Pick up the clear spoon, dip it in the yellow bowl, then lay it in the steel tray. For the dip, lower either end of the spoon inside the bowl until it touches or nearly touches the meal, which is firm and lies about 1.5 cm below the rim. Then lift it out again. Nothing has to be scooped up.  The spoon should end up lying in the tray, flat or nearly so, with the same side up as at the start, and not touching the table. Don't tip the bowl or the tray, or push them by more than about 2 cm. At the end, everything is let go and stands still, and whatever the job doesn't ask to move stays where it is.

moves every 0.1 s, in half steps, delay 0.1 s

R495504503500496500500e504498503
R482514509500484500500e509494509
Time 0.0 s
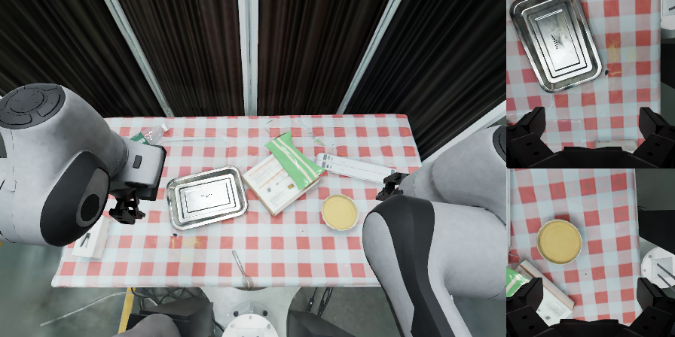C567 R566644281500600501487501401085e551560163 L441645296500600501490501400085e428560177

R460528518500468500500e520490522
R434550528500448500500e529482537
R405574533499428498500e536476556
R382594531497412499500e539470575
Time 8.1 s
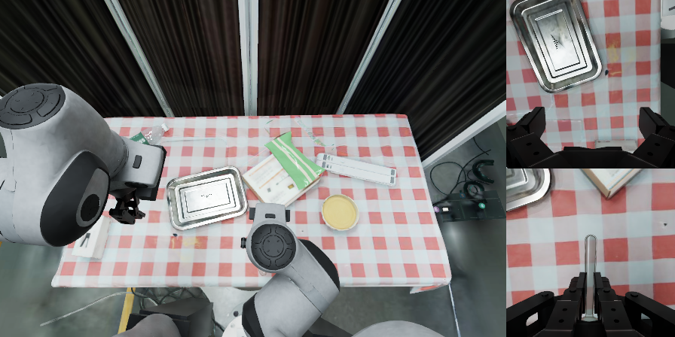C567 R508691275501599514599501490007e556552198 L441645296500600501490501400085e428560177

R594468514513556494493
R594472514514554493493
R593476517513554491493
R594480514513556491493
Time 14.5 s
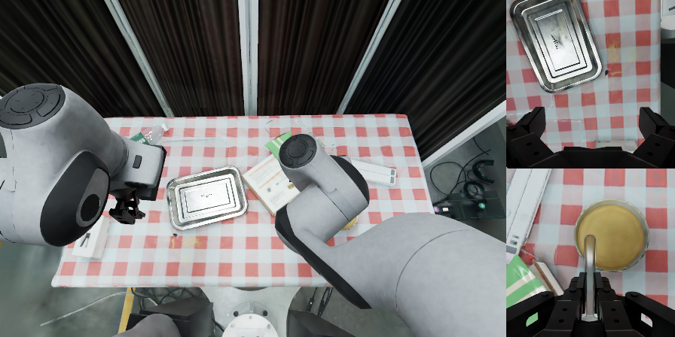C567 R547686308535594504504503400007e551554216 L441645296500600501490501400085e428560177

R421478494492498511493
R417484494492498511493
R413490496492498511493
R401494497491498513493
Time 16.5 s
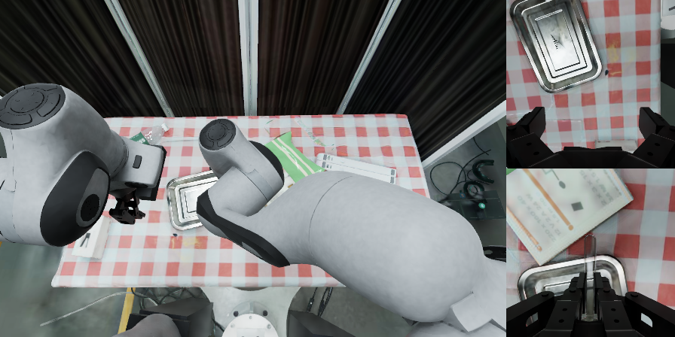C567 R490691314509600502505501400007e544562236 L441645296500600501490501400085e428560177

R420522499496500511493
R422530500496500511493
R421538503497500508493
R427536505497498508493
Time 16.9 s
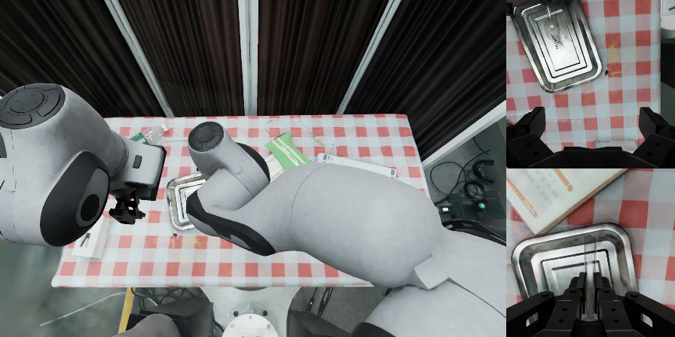C567 R479697315503600501504501400007e542566242 L441645296500600501490501400085e428560177

R427550505
R428560508
R437566508
R446568509
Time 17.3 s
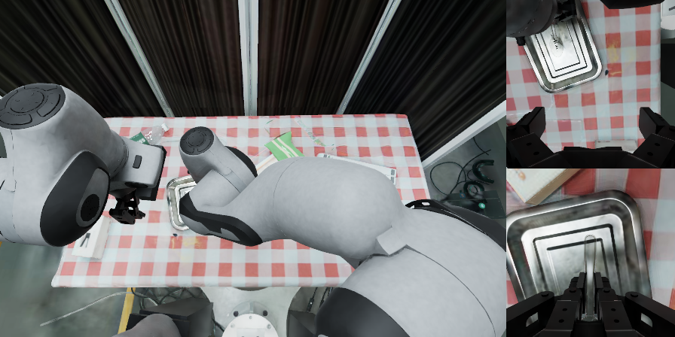C567 R471705315500600499504499400007e538572249 L441645296500600501490501400085e428560177

R459560507
R468550507
R477534507
R481522507
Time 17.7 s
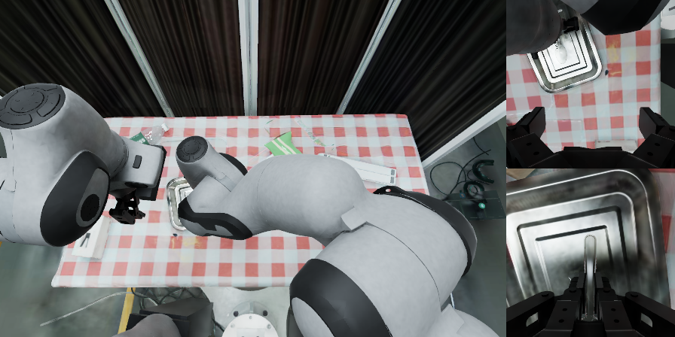C567 R466715315500600498504498400007e534579255 L441645296500600501490501400085e428560177

R483508506
R485498505
R485492505504498500540
R486494503504498500540
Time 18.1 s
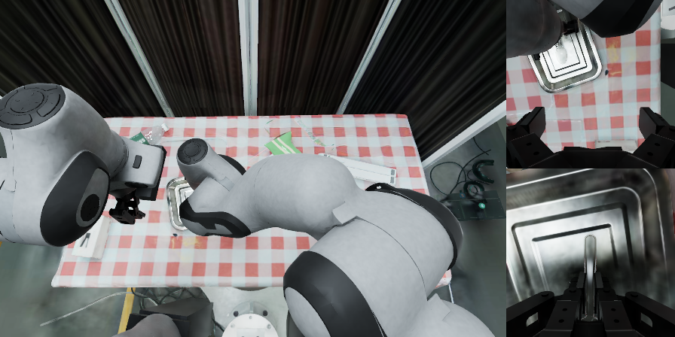C567 R466718316500600498503498400009e533581256 L441645296500600501490501400085e428560177

R487494502504496498540
R487492500504496498533
R487480500504496498540
R487468500504496498540
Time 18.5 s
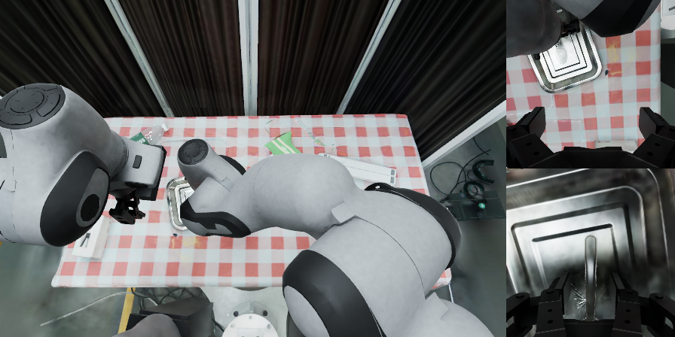C567 R466719316500600498503498400041e533582257 L441645296500600501490501400085e428560177

R487446502504496498539
R488424499504496498530
R490398494501496497521
R494380487501496497512
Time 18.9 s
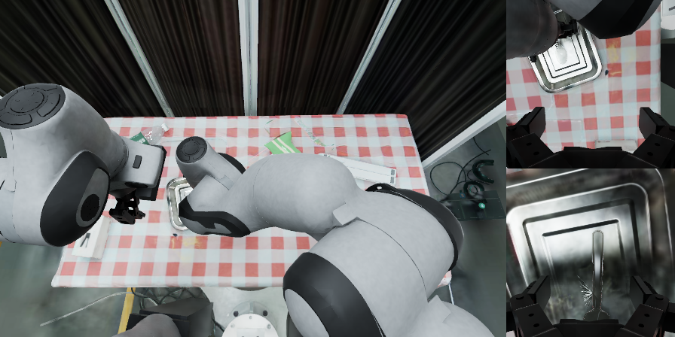C567 R465716318499600500503500400077e533580255 L441645296500600501490501400085e428560177

R497380484
R501388479496496497500
R504412476495494498500
R505432473495494498500
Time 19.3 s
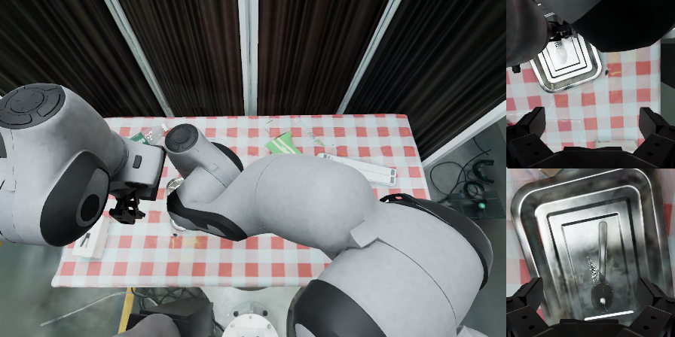C567 R464702319500600502502502400085e534574250 L441645296500600501490501400085e428560177

R505454473495494498500
R504468471493494499500
R501476470494494501500
R501478470494494501500
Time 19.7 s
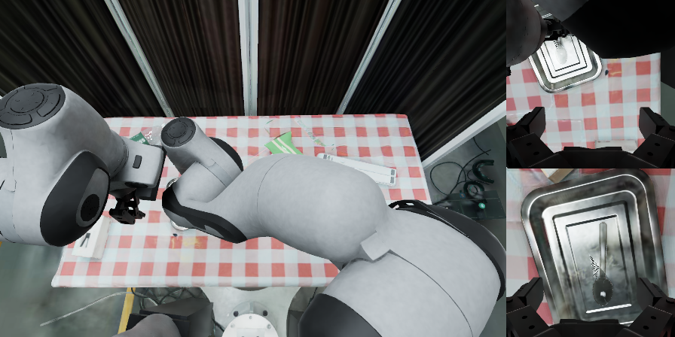C567 R464698319501600503502503400085e535572248 L441645296500600501490501400085e428560177

R501478470494494501500
R499478471494494501500
R499476471494494501500
R499476471496492500500
R500476473496492500500
R500476473496494500500
R500476473496494500500
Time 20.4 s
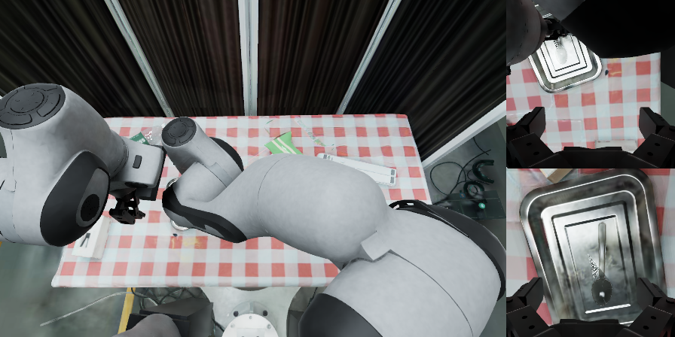C567 R464698319500600502502502400085e535572247 L441645296500600501490501400085e428560177

R500476473496494500500
R500476473496494500500
R500476473496494500500
R500476473496494500500
R501478475496494500500
R502482481
R504490489
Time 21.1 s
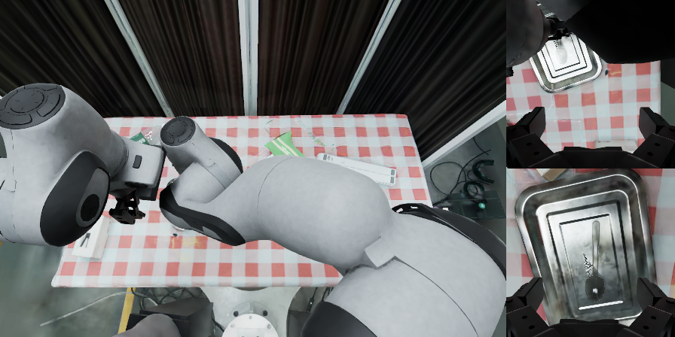C567 R464696317500600500504500400085e535571246 L441645296500600501490501400085e428560177

R504496494
R503500496
hold
hold
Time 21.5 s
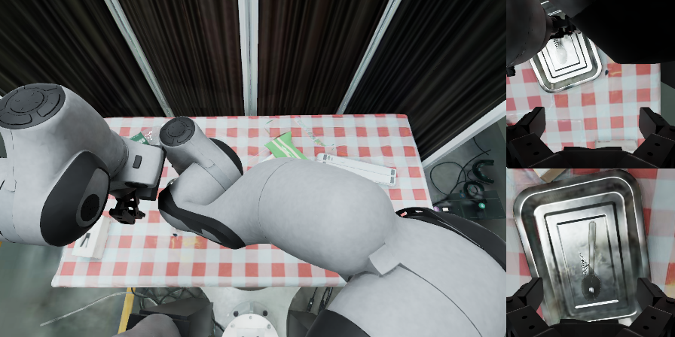C567 R464695316500600500505500400085e535570245 L441645296500600501490501400085e428560177

hold
hold
hold
hold
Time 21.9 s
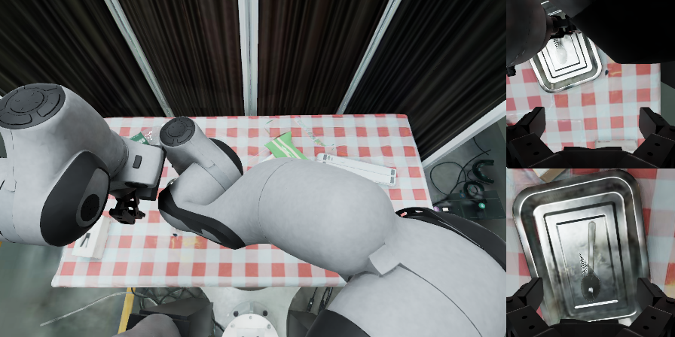C567 R464695316500600500505500400085e535570245 L441645296500600501490501400085e428560177

done
